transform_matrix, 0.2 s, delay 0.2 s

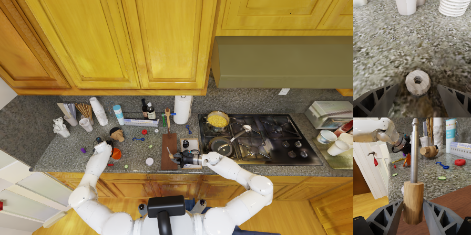R 442 -29 108, 28 92 -26, 92 -33 -21, 23. L 643 551 21, 61 41 -68, 55 -83 0, 51. Camera -87 -37 1111, 67 -4 -74, -6 -100 -1
right matrix: 0.277 0.920 0.276 0.442 0.185 -0.333 0.925 -0.029 0.943 -0.205 -0.262 0.108; gripper: 0.023
left matrix: 0.564 0.554 0.612 0.643 0.376 -0.833 0.407 0.551 0.735 0.001 -0.678 0.021; gripper: 0.051

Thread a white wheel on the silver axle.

right matrix: 0.278 0.920 0.276 0.442 0.185 -0.333 0.925 -0.029 0.943 -0.206 -0.262 0.108; gripper: 0.000
left matrix: 0.565 0.554 0.611 0.651 0.375 -0.832 0.409 0.556 0.735 -0.002 -0.678 0.012
